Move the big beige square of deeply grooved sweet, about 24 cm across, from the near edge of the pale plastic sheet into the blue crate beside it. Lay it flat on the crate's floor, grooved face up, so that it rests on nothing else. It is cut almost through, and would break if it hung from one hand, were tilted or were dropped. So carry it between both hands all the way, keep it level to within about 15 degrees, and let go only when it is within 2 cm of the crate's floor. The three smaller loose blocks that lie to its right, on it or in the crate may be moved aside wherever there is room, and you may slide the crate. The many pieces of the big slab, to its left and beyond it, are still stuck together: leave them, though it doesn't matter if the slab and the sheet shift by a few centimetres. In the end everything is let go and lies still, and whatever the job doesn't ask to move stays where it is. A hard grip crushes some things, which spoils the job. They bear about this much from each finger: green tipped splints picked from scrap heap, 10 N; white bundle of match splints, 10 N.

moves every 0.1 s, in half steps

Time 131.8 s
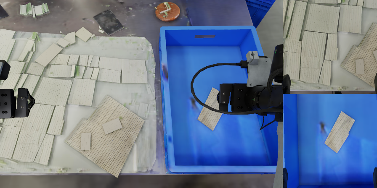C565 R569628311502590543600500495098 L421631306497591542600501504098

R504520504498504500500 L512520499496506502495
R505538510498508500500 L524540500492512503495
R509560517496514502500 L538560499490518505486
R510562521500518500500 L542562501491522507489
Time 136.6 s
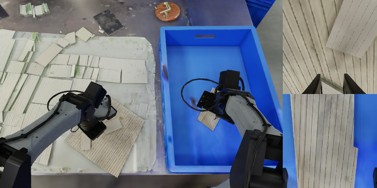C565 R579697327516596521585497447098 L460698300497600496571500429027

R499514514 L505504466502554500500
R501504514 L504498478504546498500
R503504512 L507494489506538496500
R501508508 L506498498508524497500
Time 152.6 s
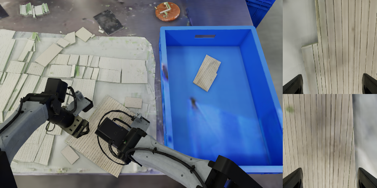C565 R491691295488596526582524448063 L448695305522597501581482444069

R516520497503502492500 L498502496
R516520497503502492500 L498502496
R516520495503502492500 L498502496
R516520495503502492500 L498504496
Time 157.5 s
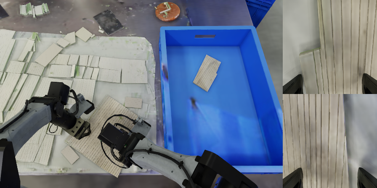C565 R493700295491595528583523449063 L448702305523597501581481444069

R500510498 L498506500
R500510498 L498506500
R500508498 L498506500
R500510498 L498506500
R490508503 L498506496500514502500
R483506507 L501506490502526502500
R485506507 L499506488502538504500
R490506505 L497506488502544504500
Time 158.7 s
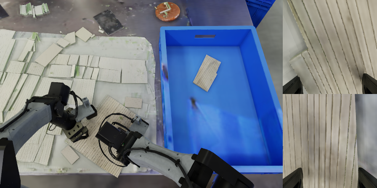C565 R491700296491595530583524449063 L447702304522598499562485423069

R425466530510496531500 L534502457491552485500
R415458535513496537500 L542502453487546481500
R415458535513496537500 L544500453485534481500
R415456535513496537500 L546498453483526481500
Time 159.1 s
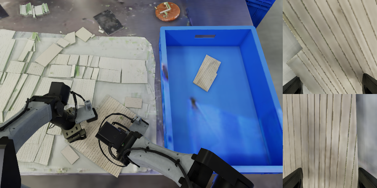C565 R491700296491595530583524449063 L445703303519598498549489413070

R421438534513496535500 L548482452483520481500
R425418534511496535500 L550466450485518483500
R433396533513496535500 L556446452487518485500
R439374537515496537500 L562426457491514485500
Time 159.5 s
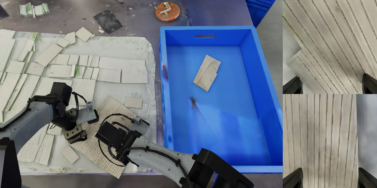C565 R493699295494596527584519449063 L447701302519598496545488412070

R432378543519496542500 L555430464493512485500
R422388546521496544500 L547442468493508485500
R414408545521496544500 L539462467489506485500
R412418543519496544500 L537470463487508487500
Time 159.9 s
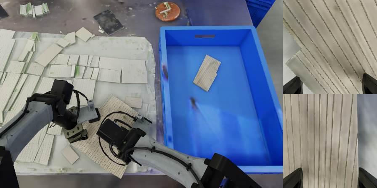C565 R495694295495596527584518449063 L448697302519598498545489411070

R412420545519498544500 L537470467489508485500
R412420545520498546500 L539470469491508485500
R412420545520498546500 L538472471491508485500
R412420547520498546500 L538472471491508485500
R412420547520498546500 L538472471491508485500
R420408544519496544500 L541454469491506485500
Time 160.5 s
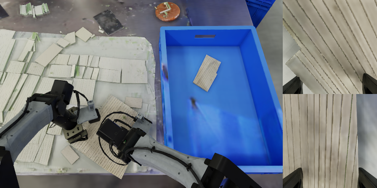C565 R495694294495596526584518449063 L448697301519598497545488411070

R428396542517494541500 L543438467491504485500
R432380543517492541500 L545422467491504485500
R433372541519490542500 L547412470493502485500
R433370539517490541500 L547412468493502485500
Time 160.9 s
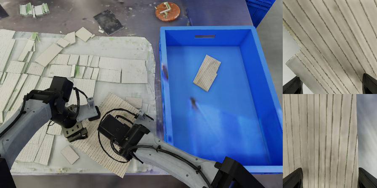C565 R497687295495597525585518451063 L450690302519598497546489412070

R435374535517488541500 L545414463493500485500
R435376535515488541500 L545416461491500485500
R437378533517488541500 L545416463493500485500
R439378533517486541500 L545414465493500485500
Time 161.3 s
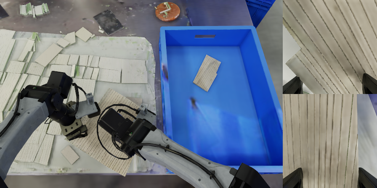C565 R498679296494597525587517453063 L451682301519598498549488413070

R439378533517486541500 L545414463495500486500
R441378531515486541500 L545412463495498486500
R443378532515484541500 L547412464495498486500
R445380530515484541500 L551414464495498486500
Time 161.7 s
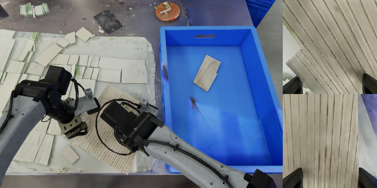C565 R500671297493597524588517456063 L453674301519598498552489415070

R449382530517482541500 L555416466497498486500
R454386528517482543500 L563420467499498484500
R456388529517480543500 L569420469499498482500
R466392529516478545500 L582424472502498480500
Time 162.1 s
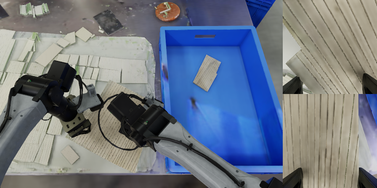C565 R505664298492597523590517460063 L457667300518598499555489418070

R471396532516476545500 L592424475506496476500
R484410531516474545500 L610434481508496473500
R488420529516470545500 L621438488512494471500
R476430528518470546500 L611444493512496471500
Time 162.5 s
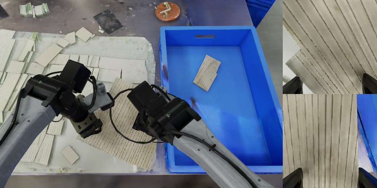C565 R513660300490597521591517463063 L466664299519598501559490420070

R478442524518468546500 L618444499517496467500
R480454521516466545500 L628446506519494463500
R478456520515466543500 L626446510519496463500
R484456521515466543500 L634448511519494463500
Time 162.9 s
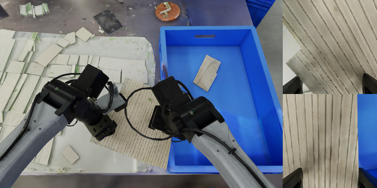C565 R525660301488597519593518468063 L477663298521598505564490424070

R488456521515462543500 L640450511517492463500
R481458517515466543500 L633452513517496463500
R485458513513464543500 L639452513517494463500
R487458511513462543500 L643450513517492461500
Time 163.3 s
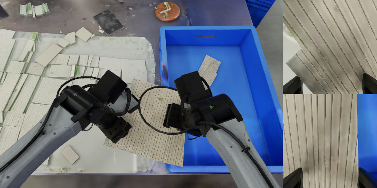C565 R535661303486598517595518474063 L488664296521597507569490428070

R479458508513464543500 L637446517519494461500
R483462507513464543500 L645444515519494459500
R486464505511462543500 L649438516521492460500
R472464502509468543500 L635436519523496460500
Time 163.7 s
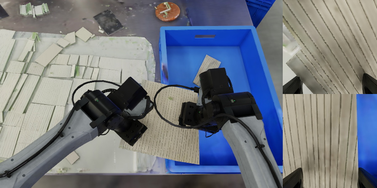C565 R545661305485597516596519480063 L499665295522597509573490433070

R456464501509470543500 L619434521523498460500
R460466503507470543500 L625432522523496458500
R481468507505470544500 L649430520524494456500
R477466506505476542500 L643430519524498456500
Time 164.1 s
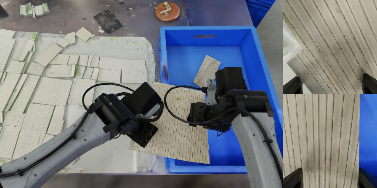C565 R552662305483598513597519485063 L507666294521597511577490437070

R459462505507476543500 L627430520523500458500
R462458503510474545500 L631428520524496456500
R456456505510478545500 L623426522526500456500
R476460504508478545500 L645428517524498456500
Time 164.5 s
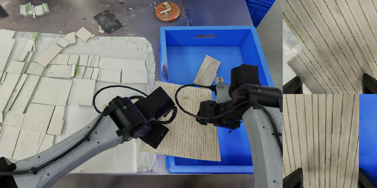C565 R558662307482597513598520490063 L513666294522597514580490440070

R456460501507480543500 L625428518523500458500
R450460498507482543500 L619426519523502458500
R458462495505480544500 L629428514524500456500
R454460492505484544500 L623426516524502456500
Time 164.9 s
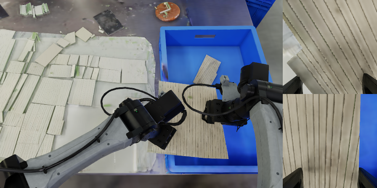C565 R563662308481597513598520494063 L518666294522596515582491443070

R474464494503484544500 L647426514524498456500
R457464491503484544500 L627426516522500456500
R447462488503486544500 L617424519524500456500
R455464486500484546500 L627428512521498458500
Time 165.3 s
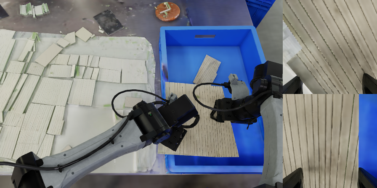C565 R570662309481597512598520497063 L526667293522596517583490445070

R479464488500484546500 L650428512523496458500
R475464488500488546500 L644428511523498458500
R475470488500486546500 L644436505521498458500
R477470488502482546500 L642436505521494460500
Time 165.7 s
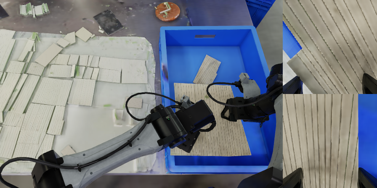C565 R580663311479597511598521501063 L536668293523595520585491448070

R467466489503486544500 L631432512521496458500
R470484494503488542500 L637442513522498456500
R466496497505486541500 L635450513522498456500
R460492497505490541500 L629442520522498454500
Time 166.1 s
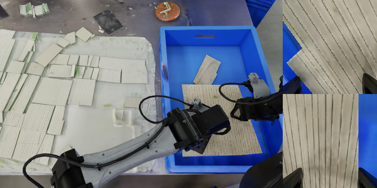C565 R587665312479597511598521505063 L544670292523595521586490450070

R462508501507492541500 L631452520524500452500
R462520503507494539500 L631458520524502452500
R454512500507496539500 L621446522524502452500
R456526495503498540500 L623458520522504454500
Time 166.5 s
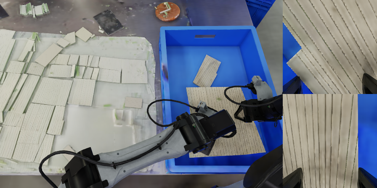C565 R593672314478597512598521508063 L551677292523595522587490452070

R456530493501498540500 L625462520522504454500
R461540491501498540500 L631470520520504455500
R463548491499500540500 L635478521517504457500
R455546490501498540500 L629476520518504455500
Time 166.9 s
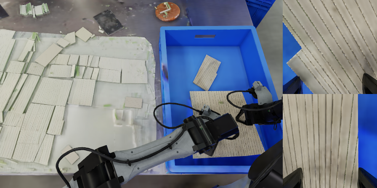C565 R599681314478597512597522507063 L556687293522595521587490452070

R445542490501498540500 L623472520516504455500
R433538487499498540500 L611470515516504455500
R429538486499500540500 L607472514514504455500
R423532484499500540500 L603470512514504455500
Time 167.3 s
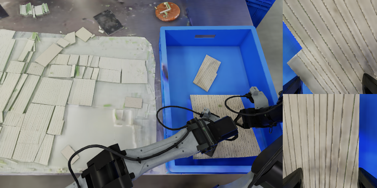C565 R600691314478597513597521508063 L558695293520596520588491453070

R421528482497500542500 L601472512514506455500
R419518480495500542500 L599468512514506455500
R419510480495500544500 L599464514514506455500
R419504480495500542500 L601460514516506455500
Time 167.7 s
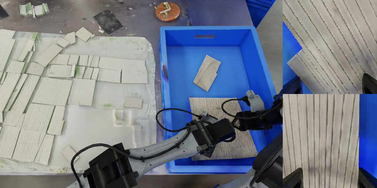C565 R600696314478597513597521508063 L558700293519596519588491453070

R417504479495500542500 L601456514516506453500
R416504475495502544500 L599454514516508453500
R416506473493502544500 L597450514514508453500
R414500473491500543500 L597446512516508453500
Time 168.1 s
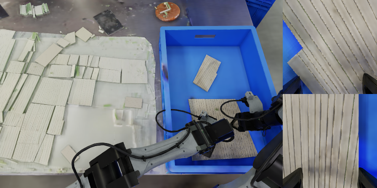C565 R601699314479597514598520509063 L559702293520596518588490453070

R412502469488500545500 L593448511514510453500
R412506467486502545500 L591450511514510453500
R412508467486502545500 L591450511514510453500
R411510463486502545500 L587456511512512455500
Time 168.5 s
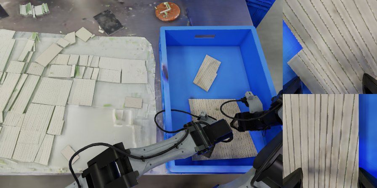C565 R601699314479597514598520509063 L559702293522596519588489453070

R411514461484500545500 L585462513511512457500
R409516461484500545500 L585462513509512459500
R409516461484502545500 L585462511509512459500
R409512461484502545500 L585462511509510459500
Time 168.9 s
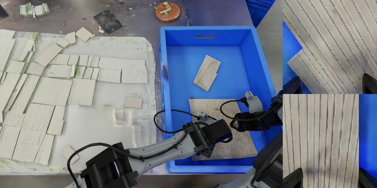C565 R601700314479597514598520509063 L559702293523595519587488453070

R409514461484502545500 L586462509509512459500
R409514461482500545500 L586462509509510461500
R409514461482500545500 L586462509509510461500
R409512461482502545500 L586462509509510461500
R409512461482502545500 L585462511509510461500
R409514461482500545500 L585462511509510461500
R432516473489502535500 L560480507506508472500
R455518484494502526500 L534496505501506482500
R482510497499502518500 L510504501499504492500
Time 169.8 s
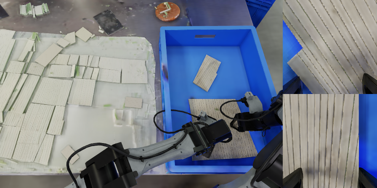C565 R601700314479597515598520509063 L559702293524595519587488452070

R509504509503502510500 L487510493496502502500
R509504509503502510500 L489510493
R513492509503502508500 L485498493
R521478510504502506500 L481486492
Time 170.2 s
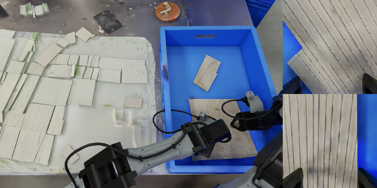C565 R601700314477596514597522509063 L559701293525595519587487452070

R519454510506504502500 L485460493498502502500
R513428507510506497500 L486434495502504500500
R500402502511510493500 L490400497504504498500
R496376500515512489500 L498368504510506495500
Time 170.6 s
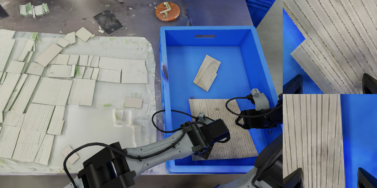C565 R605694315481597516598518507063 L556700291523596515586488451070

R498360504517516485500 L507336511515506489500
R498394504513512491500 L507354513515506487500
R494400504511512493500 L499356510515504489500
R490394501511514491520 L480354504517506491515
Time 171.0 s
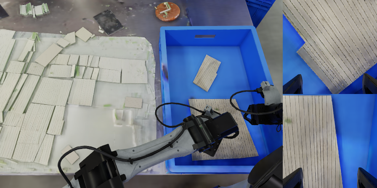C565 R606679316491597522600509502067 L559685292527595517584485447073

R488368501515516487520 L468336503517506491516
R490382503515512489527 L470358504517506489522
R492384501515512489517 L469350506519504487513
R490396497513514491509 L461358505519504487507
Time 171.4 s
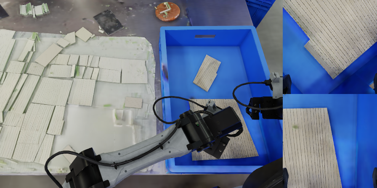C565 R606664316500596527600501497097 L555671291531593519581485444097

R486422495508510495500 L467390507517502493500
R486438497510506497500 L475412510515500493500
R486458497508504501500 L485432513513498493500
R488468499506504502500 L487444513512498495500
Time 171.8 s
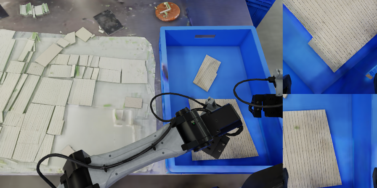C565 R606659315503596527600498494097 L553666290531593519580485442097

R490470501508502503500 L489444513513496493500
R490468503508502503500 L491444513513496493500
R492468503510500501500 L491442513513496493500
R492468505510500501500 L491442513513496493500
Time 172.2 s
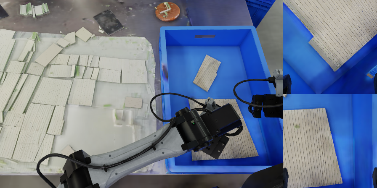C565 R606659315503596527600499493097 L553666290531593519580485442097

R492470505510500501500 L493442513513496491500
R492468505510500501500 L493442513513496491500
R492468505510500501500 L493442513513496491500
R492468505510500501500 L493442513513496491500
R492470505510500501500 L493442513513496491500
R492468505510500501500 L493442513513496491500
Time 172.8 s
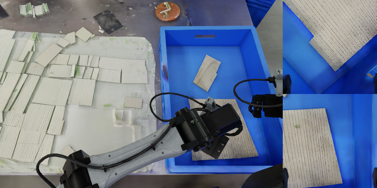C565 R606659315503596527600499493097 L552665290531593520580486442097

R492470505510500501500 L495446514513496491500
R492472503510500501500 L497456512511498493500
R492472503510500501500 L499476508506498496500
R492472503510500501500 L500494506
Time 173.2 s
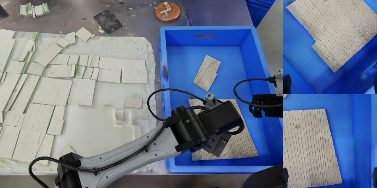C565 R606659315503596527600498493097 L552658292534591524580485442097

R492474505508500503500 L500502504
R492476505508500503500 L500504504
R492476505508500503500 L500504502
R492478503508500503500 L500504502
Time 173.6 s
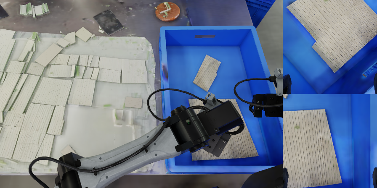C565 R606658315504596527600498493097 L552658292534591524580485442097

R492478503508500503500 L500504502
R492478505508500503500 L500504504
R492478505508500503500 L500504502
R492478505508500503500 L500504502
R492478505508500503500 L500504502
R492478505508500503500 L500504502
R492480503508500503500 L500504502
R492486503506500502500 L500504502
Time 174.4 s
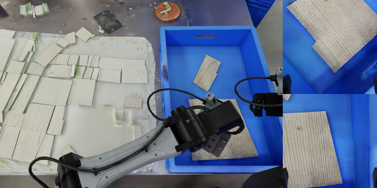C565 R606656315503596529600499493097 L552658292534591524580485442097

R494490502 L500504502
R496494502 L500504502
R498496502 L500504502
R498496502 L500504502
R498496502 L502504502
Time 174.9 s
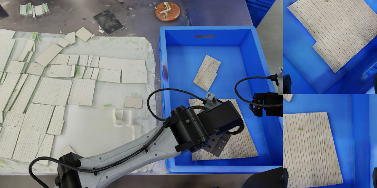C565 R605656315503595530600499493097 L552658292534591525580485442097

done
